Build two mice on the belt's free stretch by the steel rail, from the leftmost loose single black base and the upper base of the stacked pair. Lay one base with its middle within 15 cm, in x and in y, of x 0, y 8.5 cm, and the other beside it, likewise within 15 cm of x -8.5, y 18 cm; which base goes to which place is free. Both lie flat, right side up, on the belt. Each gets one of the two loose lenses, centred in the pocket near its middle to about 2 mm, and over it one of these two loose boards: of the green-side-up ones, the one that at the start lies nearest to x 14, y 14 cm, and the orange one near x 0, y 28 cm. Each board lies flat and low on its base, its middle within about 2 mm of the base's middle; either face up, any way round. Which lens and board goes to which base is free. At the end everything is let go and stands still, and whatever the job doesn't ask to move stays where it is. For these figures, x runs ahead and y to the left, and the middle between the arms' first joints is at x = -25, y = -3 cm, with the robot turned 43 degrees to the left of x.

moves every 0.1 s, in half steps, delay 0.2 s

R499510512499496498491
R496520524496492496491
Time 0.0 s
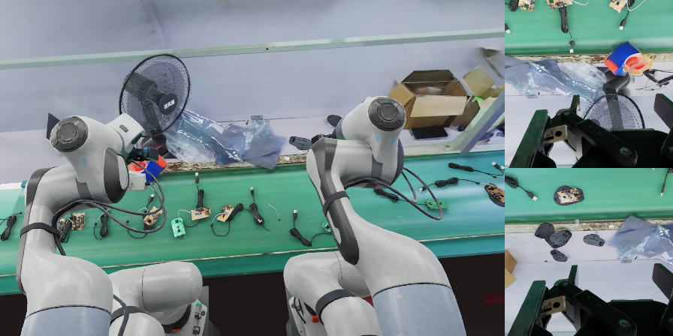C555 R550676394496587548400499494088e547636244 L406677384496588548400499494088e433635236

R491550558492480488491
R485576592487468482500
R478604627482456478500
R476622648477450476500
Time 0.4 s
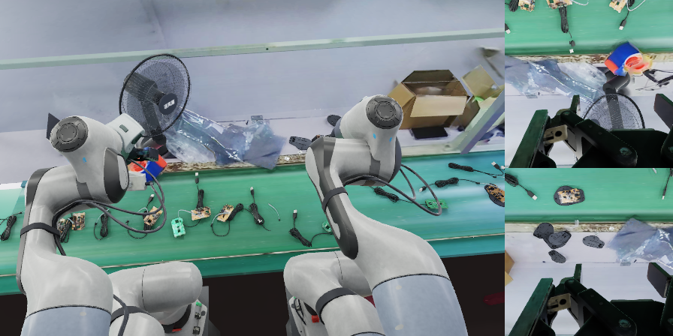C555 R550680397496588547401501489079e548632248 L406677384496588548400499494088e433635236

R476626664474446475500
R478624672473446473500
R483622676473444473500
R481620677474444475500
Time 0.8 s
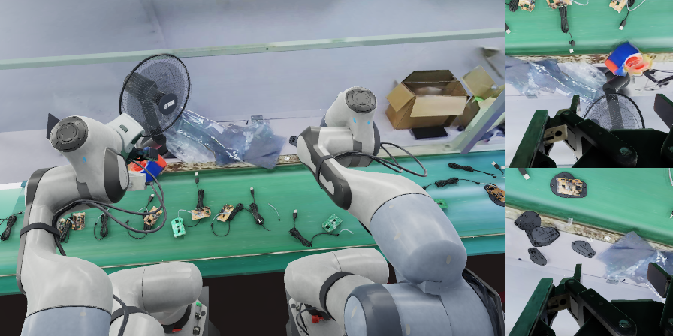C555 R545697414494593537407509465079e551617272 L406677384496588548400499494088e433635236

R480620675476444478500
R475618675478444482500
R475618675479442484500
R475620675478442487500
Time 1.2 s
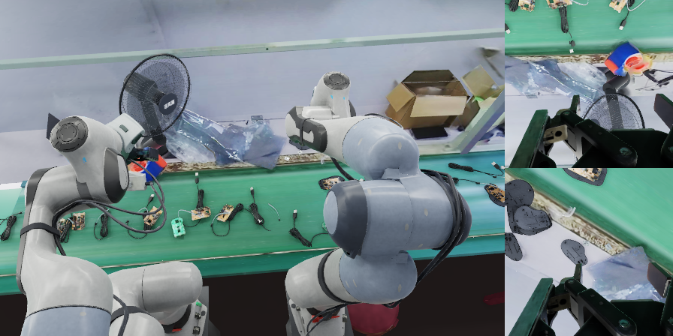C555 R543717435497597523422512439079e547610310 L406677384496588548400499494088e433635236

R475622673476442487500
R474622672475442490500
R472628659475444495500
R476634648475446499500
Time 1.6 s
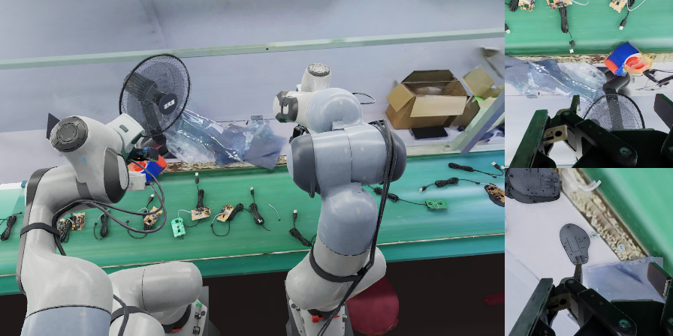C555 R540735457500599512445510417079e535619342 L406677384496588548400499494088e433635236

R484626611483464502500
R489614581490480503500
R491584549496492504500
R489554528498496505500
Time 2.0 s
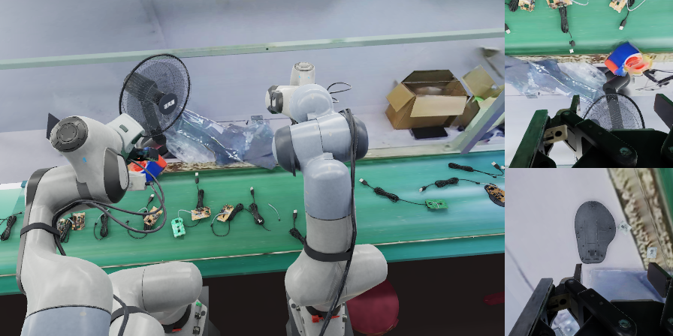C555 R537756475502600501466502406079e530638365 L406677384496588548400499494088e433635236

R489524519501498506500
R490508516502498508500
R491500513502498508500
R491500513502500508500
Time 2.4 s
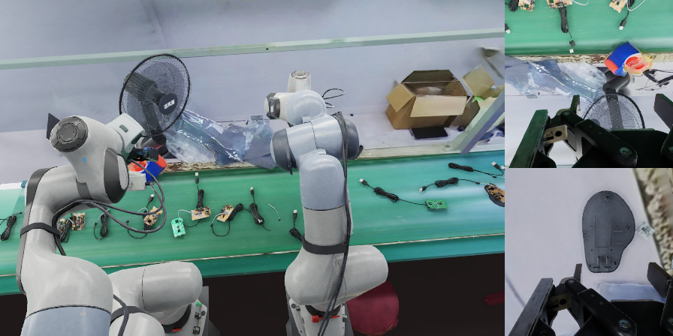C555 R537767478504600498469500405079e530647372 L406677384496588548400499494088e433635236

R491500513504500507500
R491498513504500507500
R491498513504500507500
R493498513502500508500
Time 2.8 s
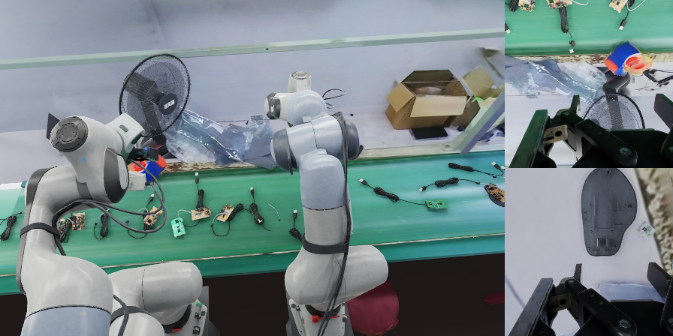C555 R537768478503600498469500405079e530648373 L406677384496588548400499494088e433635236

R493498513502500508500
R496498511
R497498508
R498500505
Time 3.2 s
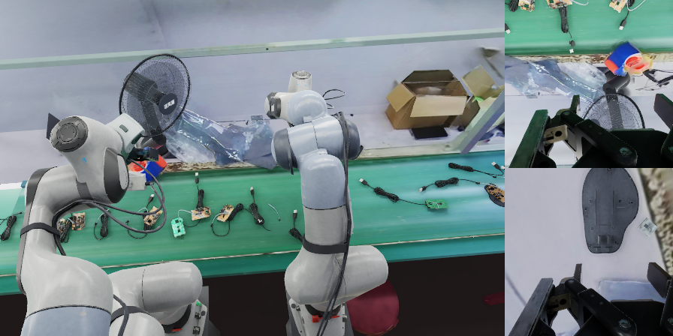C555 R536768479501600499469499405079e531648373 L406677384496588548400499494088e433635236

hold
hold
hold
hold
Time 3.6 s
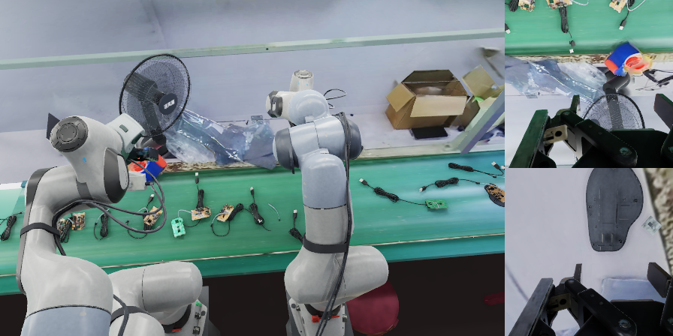C555 R536767480499600500469500405079e531648373 L406677384496588548400499494088e433635236

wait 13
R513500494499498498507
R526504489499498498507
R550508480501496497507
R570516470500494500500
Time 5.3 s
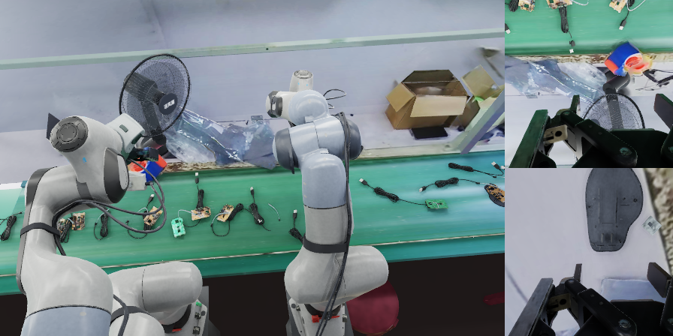C555 R536768480499600499469499405082e532649373 L406677384496588548400499494088e433635236

R580520463500494500500
R581520462503494501500
R565520465503494501500
R545518469504496503500
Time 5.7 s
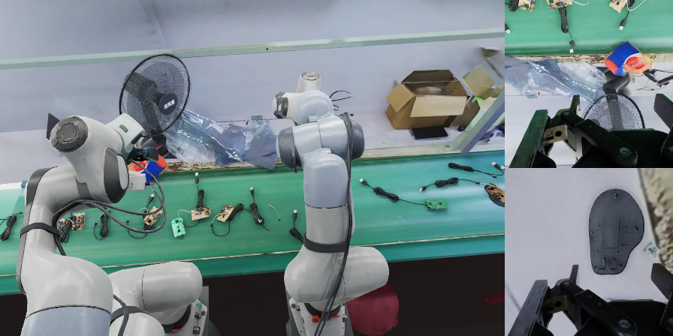C555 R546770477501600498471498404086e534648374 L406677384496588548400499494088e433635236

R520518477
R503520483
R492518488
R491518491
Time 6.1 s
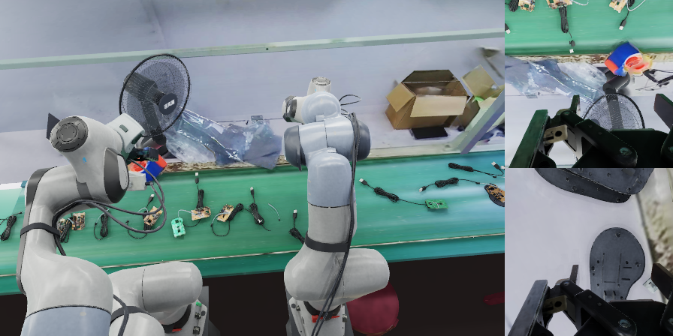C555 R554773474501600497473498404086e537648374 L406677384496588548400499494088e433635236

R492518493
R496518496
R496516497
R496516497
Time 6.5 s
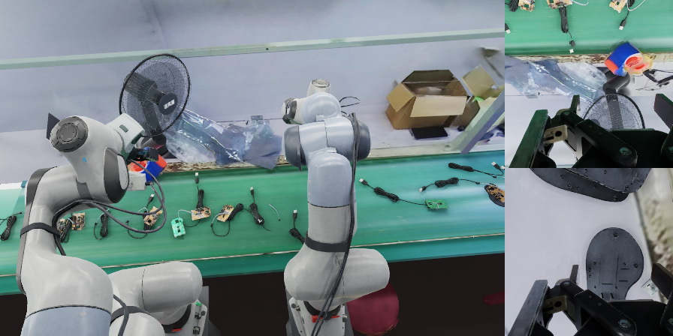C555 R554775473501600497473498404086e537649374 L406677384496588548400499494088e433635236

R497514499
R497512499
R497510499
R497510499
